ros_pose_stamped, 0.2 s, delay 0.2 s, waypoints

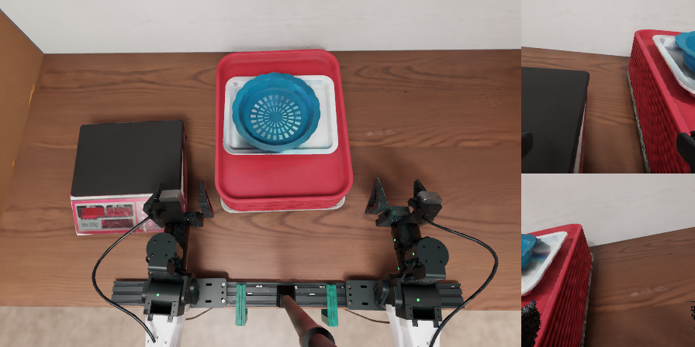R 241 -249 190, 100 2 -10, 0 -99 -17, 90. L 241 250 170, 99 2 -16, 3 -100 7, 89. Camera 32 45 916, 31 2 -95, 1 -100 -2
right_pose: {position: {x: 0.2413, y: -0.2492, z: 0.1901}, orientation: {x: -0.738, y: 0.058, z: -0.669, w: 0.064}}
right_gripper: {position: 0.0902}
left_pose: {position: {x: 0.2413, y: 0.2500, z: 0.1698}, orientation: {x: 0.761, y: 0.034, z: 0.648, w: 0.016}}
left_gripper: {position: 0.0894}

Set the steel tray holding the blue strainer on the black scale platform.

left_pose: {position: {x: 0.2448, y: 0.2379, z: 0.1792}, orientation: {x: 0.776, y: 0.100, z: 0.621, w: 0.044}}
left_gripper: {position: 0.0684}
